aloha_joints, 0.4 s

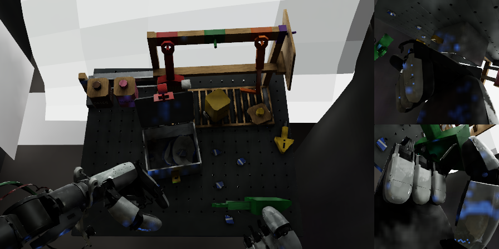R joints -72 -53 14 -115 -66 -123, 293 -158 143, 90 -31 30, -34 -10 93, 2, tips 52 92 70, 52 65 74, 28 80 14, 41 79 -2, 54 79 -14. L joints 33 -42 41 18 1 -27, 300 53 133, -23 -97 6, 78 -22 -59, 37, tips 39 -105 75, 39 -42 77, 23 -73 15, 37 -72 0, 53 -72 -12. Camera 147 -12 851, 43 0 -90, -4 -100 -2
[0.575, -0.740, 0.723, 0.306, 0.019, -0.468, 0.37, 0.039, -0.105, 0.075, 0.039, -0.042, 0.077, 0.023, -0.073, 0.015, 0.037, -0.072, 0.000, 0.053, -0.072, -0.012, -1.253, -0.934, 0.237, -2.013, -1.149, -2.154, 0.03, 0.052, 0.092, 0.070, 0.052, 0.065, 0.074, 0.028, 0.080, 0.014, 0.041, 0.079, -0.002, 0.054, 0.079, -0.014]

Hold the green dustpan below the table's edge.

[0.444, -0.914, 0.768, 0.299, 0.348, -0.720, 0.35, 0.039, -0.106, 0.075, 0.039, -0.042, 0.077, 0.023, -0.073, 0.015, 0.037, -0.072, 0.000, 0.053, -0.072, -0.012, -1.253, -0.934, 0.237, -2.013, -1.150, -2.154, 0.00, 0.052, 0.092, 0.070, 0.052, 0.065, 0.074, 0.028, 0.080, 0.014, 0.041, 0.079, -0.002, 0.054, 0.079, -0.014]
